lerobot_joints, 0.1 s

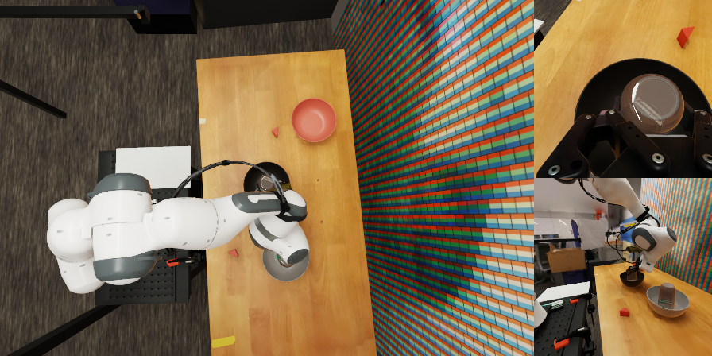R joints 20 30 -17 -116 57 112 35, 508 196 82, -26 67 -70, 93 36 0, 65. Camera 502 87 1246, 0 11 -99, 100 1 1
{"j1.pos": 20.3, "j2.pos": 29.8, "j3.pos": -16.7, "j4.pos": -115.9, "j5.pos": 57.4, "j6.pos": 111.7, "j7.pos": 34.6, "grip.pos": 74}

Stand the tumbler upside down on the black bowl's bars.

{"j1.pos": 20.4, "j2.pos": 29.2, "j3.pos": -16.8, "j4.pos": -116.5, "j5.pos": 57.3, "j6.pos": 111.7, "j7.pos": 34.7, "grip.pos": 100}
